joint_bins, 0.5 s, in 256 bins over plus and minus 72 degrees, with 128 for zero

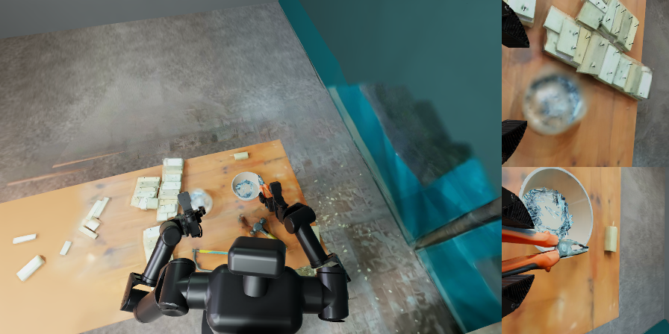R joints -17 -17 27 -105 -35 56 -20, 550 -65 128, 72 26 -64, 34 -94 0, 55. L joints 7 34 2 -130 95 48 82, 402 309 179, 55 24 -80, 40 -92 0, 85. Camera -129 28 1473, 53 0 -85, 3 -100 2

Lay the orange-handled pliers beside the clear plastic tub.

122 130 136 169 136 94 139 35 128 128 128 128 128 128 128 207
